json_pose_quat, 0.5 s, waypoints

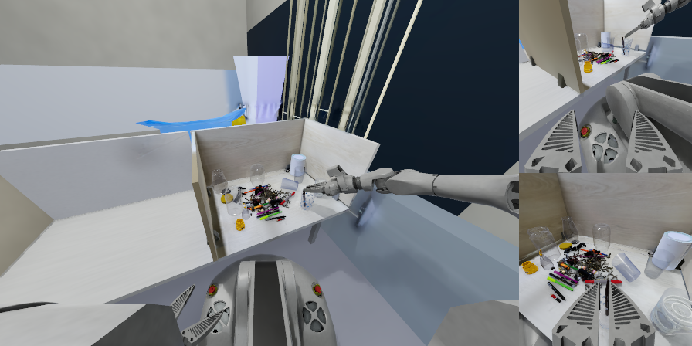R 511 -244 144, 55 61 -57, 74 -67 -1, 17. L 51 202 51, 74 -42 -53, -50 -87 0, 119. Base. Camera -121 28 657, 84 0 -54, 0 -100 0
{"right": {"position": [0.511, -0.244, 0.144], "rotation": [0.190, -0.811, -0.359, -0.422], "gripper": 0.017}, "left": {"position": [0.051, 0.202, 0.051], "rotation": [0.124, 0.844, -0.225, 0.471], "gripper": 0.119}, "base": [0.000, 0.000, 0.000]}

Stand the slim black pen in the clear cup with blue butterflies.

{"right": {"position": [0.479, -0.185, 0.160], "rotation": [0.115, -0.793, -0.528, -0.281]}, "left": {"rotation": [0.124, 0.845, -0.224, 0.470]}}
